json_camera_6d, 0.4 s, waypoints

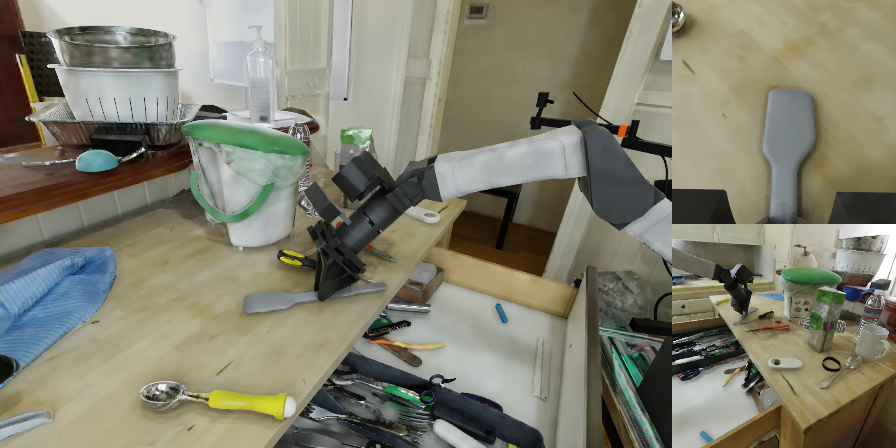R -23 117 661, -74 67 9, -29 -43 86, 19. Camera 412, 4 -90 -44
{"arm": {"position": [-0.023, 0.117, 0.661], "rotation": [-0.613, -0.603, -0.511, -0.290, -0.430, 0.855], "gripper": 0.019}}

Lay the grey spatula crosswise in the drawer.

{"arm": {"position": [0.041, 0.035, 0.624], "rotation": [-0.629, -0.660, -0.411, -0.105, -0.452, 0.886], "gripper": 0.000}}
